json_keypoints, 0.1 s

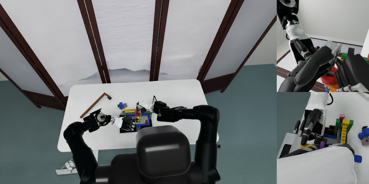R 422 35 184, -22 61 -76, 97 24 -9, 8, tips -18 145 183, -14 174 188, -25 143 149, -46 148 144, -68 151 138. L 375 27 162, 20 -90 38, 6 -38 -92, 13, tips 45 123 188, 46 178 194, 49 130 149, 69 134 140, 89 138 129. Camera -104 41 1182, 57 -2 -82, -4 -100 -1
{"right": {"points": [448.4, -38.8, 274.6, 408.4, 31.5, 184.8, 435.3, 38.0, 182.3], "thumb": [-17.8, 145.3, 182.6], "index": [-13.7, 174.4, 188.0], "middle": [-25.0, 142.7, 149.1], "ring": [-46.4, 147.7, 143.6], "little": [-67.7, 150.6, 138.1]}, "left": {"points": [351.1, 135.3, 116.0, 376.4, 20.8, 146.6, 374.4, 33.5, 177.4], "thumb": [44.8, 122.5, 188.4], "index": [45.5, 178.0, 194.4], "middle": [49.4, 130.2, 148.5], "ring": [69.3, 134.3, 140.1], "little": [89.4, 137.9, 129.4]}}

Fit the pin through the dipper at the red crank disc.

{"right": {"points": [446.9, -37.0, 275.2, 410.3, 34.3, 185.3, 429.6, 39.1, 183.5], "thumb": [-17.8, 144.7, 182.9], "index": [-13.7, 174.5, 188.1]}, "left": {"points": [355.5, 136.0, 116.5, 382.5, 24.5, 153.1, 381.0, 32.0, 171.6], "thumb": [44.8, 121.7, 188.6], "index": [45.5, 178.3, 194.4], "middle": [49.3, 130.2, 148.4]}}
